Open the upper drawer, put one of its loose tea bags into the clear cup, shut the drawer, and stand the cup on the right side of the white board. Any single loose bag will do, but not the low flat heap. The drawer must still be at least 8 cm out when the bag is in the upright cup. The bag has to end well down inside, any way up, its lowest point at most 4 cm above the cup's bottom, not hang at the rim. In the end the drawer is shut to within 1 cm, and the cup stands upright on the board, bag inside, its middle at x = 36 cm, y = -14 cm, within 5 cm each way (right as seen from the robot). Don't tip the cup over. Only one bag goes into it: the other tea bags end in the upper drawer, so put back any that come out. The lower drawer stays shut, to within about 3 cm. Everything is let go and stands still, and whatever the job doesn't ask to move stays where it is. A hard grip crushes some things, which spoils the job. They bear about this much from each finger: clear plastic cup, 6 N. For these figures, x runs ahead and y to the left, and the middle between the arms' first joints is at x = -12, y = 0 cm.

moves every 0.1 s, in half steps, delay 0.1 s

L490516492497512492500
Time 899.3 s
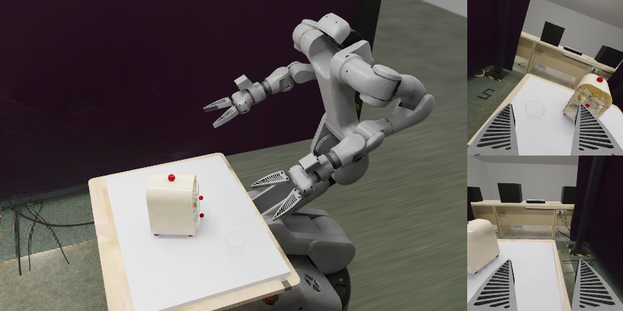C535 R476732642413534465463499593119e636688678 L525736517415540464452471583119e669688592

L480530484490524486500
L464526487490530488494e497570379
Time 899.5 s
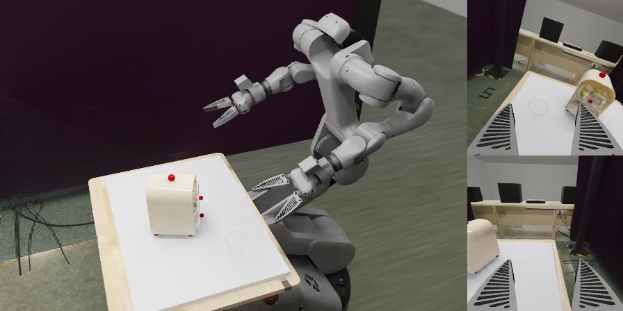C535 R476732642413534465463499593119e636688678 L525739516416543468455475586119e669691587

L464530487490530486494e493560367
L468534483487530482495
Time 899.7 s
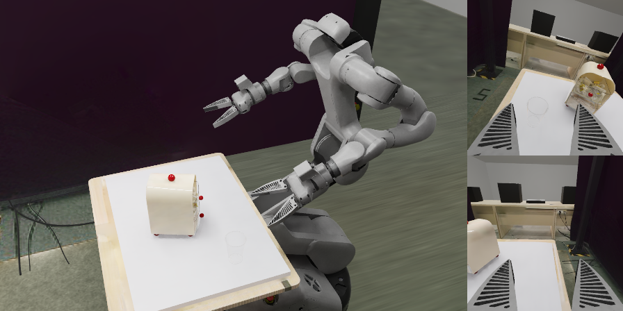C535 R476732642413534465463499593119e636688678 L522742514415546475463480591114e668698576

L468530483487530484500
L468530482489530485500
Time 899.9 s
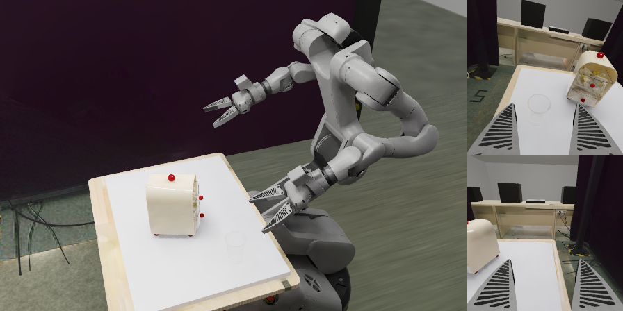C535 R476732642413534465463499593119e636688678 L520746512416551482471486595111e667703563

L468532482489530485500
L479518488493518491500
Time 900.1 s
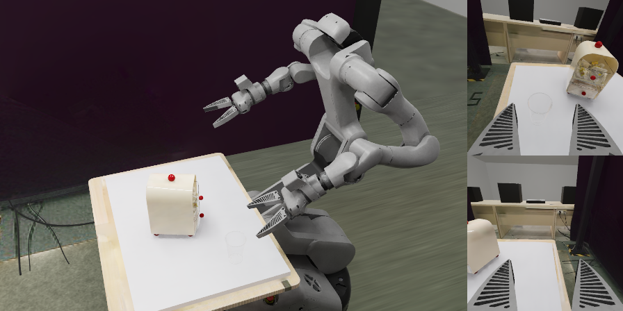C535 R476732642413534465463499593119e636688678 L517750510417555489481491598110e664705552

L483514487493516491494
L485520488493518489494
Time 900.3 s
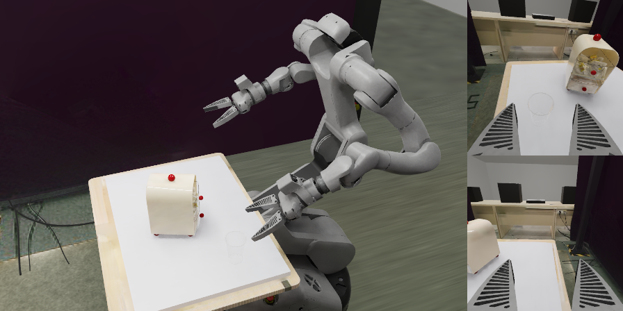C535 R476732642413534465463499593119e636688678 L516752509419558492486494599108e661706544

L485520484491518490500
L490510488494510493500
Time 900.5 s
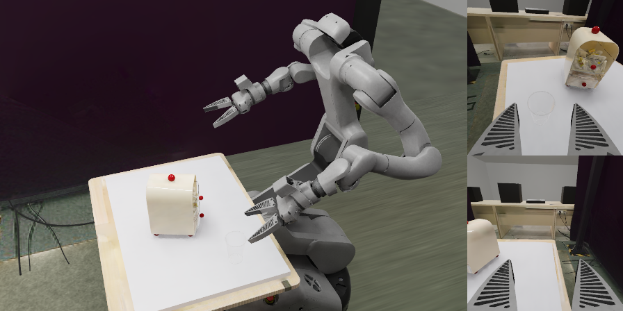C535 R476732642413534465463499593119e636688678 L514754508421561496493496600103e659705537

L490508492495508496500
L491512495498510495500
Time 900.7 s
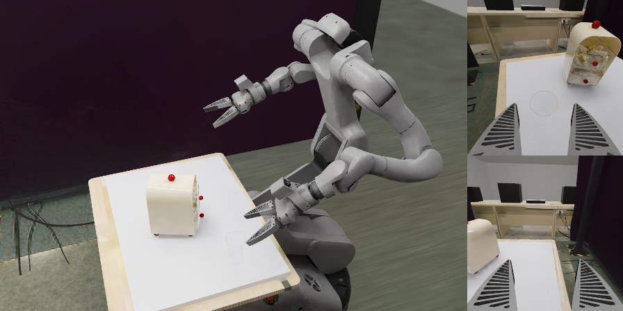C535 R476732642413534465463499593119e636688678 L514755507422562497496499600103e658704532

L492510493498510495500e490482458
L492508493495508496500e491482462
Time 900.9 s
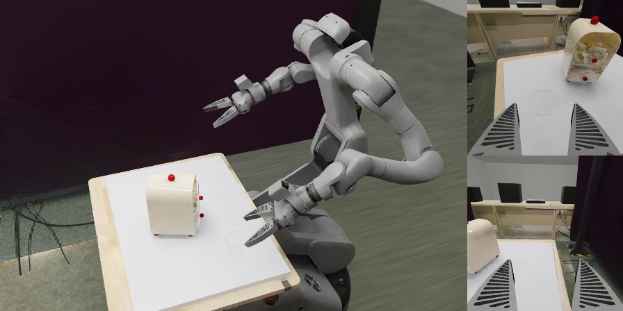C535 R476732642413534465463499593119e636688678 L513757507423564500499499600103e657703529

L491506490495506496500
L492508493497506497500
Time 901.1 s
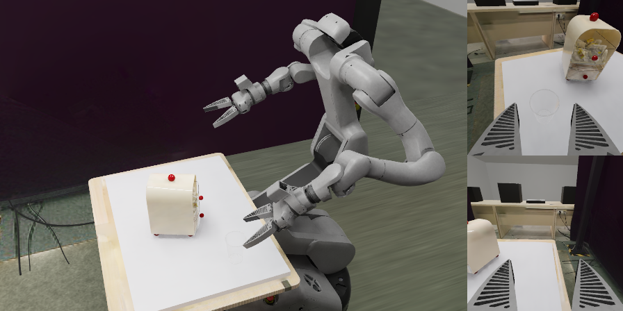C535 R476732642413534465463499593119e636688678 L512758506424565501502501600103e656701526

L493508495497508497500
L494504498497506497500
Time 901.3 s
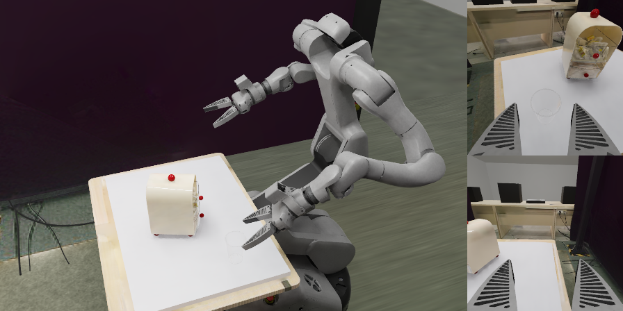C535 R476732642413534465463499593119e636688678 L512759505425566502505501600103e655700523

L495500496
hold
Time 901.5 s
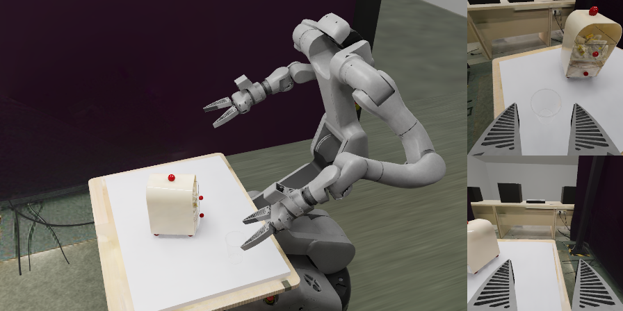C535 R476732642413534465463499593119e636688678 L511759505425567503506502600103e654700522

hold
hold
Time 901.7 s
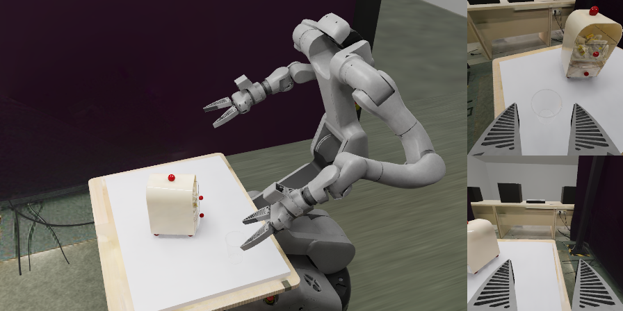C535 R476732642413534465463499593119e636688678 L511759505426567503506502600103e653700521

hold
L481518504
L468532505
L465524495
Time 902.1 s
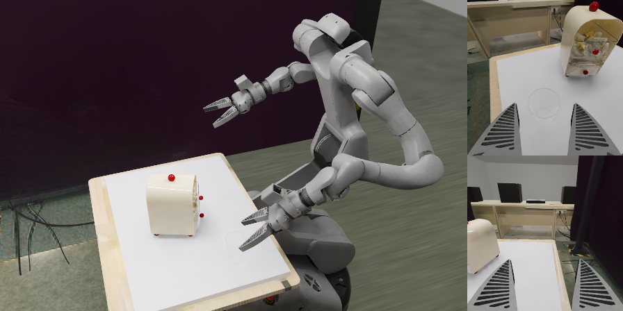C535 R476732642413534465463499593119e636688678 L509762506426567504506502600103e652701521

L472518496
L476514495499498502489
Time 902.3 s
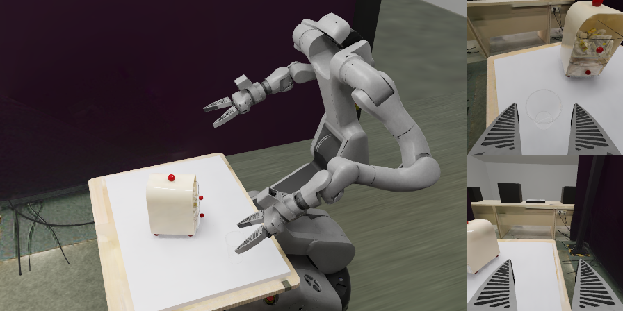C535 R476732642413534465463499593119e636688678 L506765507426567503506502600103e649703520

L479510494499500502489
L481506493
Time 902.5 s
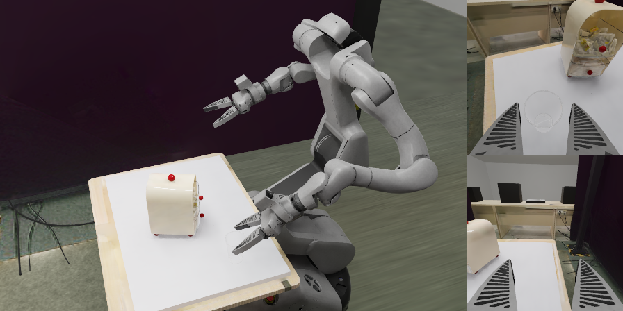C535 R476732642413534465463499593119e636688678 L504767507426567503506501600094e648704519

L487504495
L491500496499498502477
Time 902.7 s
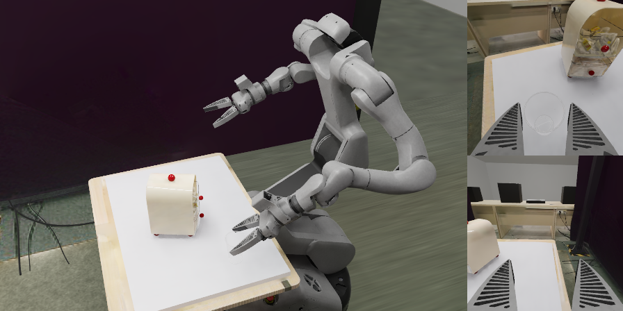C535 R476732642413534465463499593119e636688678 L503768506426567504506501600091e646704519

L495498496497498501477
L497498497499500502492
